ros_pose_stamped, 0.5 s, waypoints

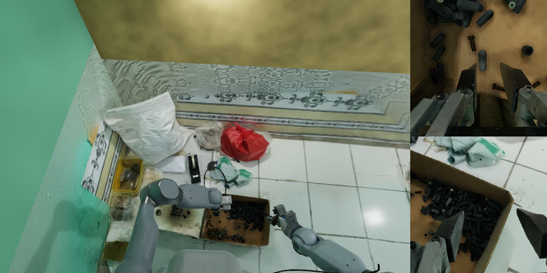R 396 -311 222, 58 27 -77, 42 -91 0, 59. L 415 -46 48, 2 -11 -99, -99 -14 -1, 25. Camera 53 -2 1568, 49 3 -87, 5 -100 0
right_pose: {position: {x: 0.3957, y: -0.3106, z: 0.2218}, orientation: {x: -0.918, y: -0.203, z: -0.333, w: 0.075}}
right_gripper: {position: 0.0590}
left_pose: {position: {x: 0.4146, y: -0.0459, z: 0.0480}, orientation: {x: 0.754, y: -0.655, z: 0.044, w: 0.033}}
left_gripper: {position: 0.0250}

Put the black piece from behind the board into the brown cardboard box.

right_pose: {position: {x: 0.3957, y: -0.3107, z: 0.2218}, orientation: {x: -0.918, y: -0.203, z: -0.333, w: 0.075}}
right_gripper: {position: 0.0597}
left_pose: {position: {x: 0.4209, y: -0.0432, z: 0.0297}, orientation: {x: 0.754, y: -0.655, z: 0.044, w: 0.033}}
left_gripper: {position: 0.0264}
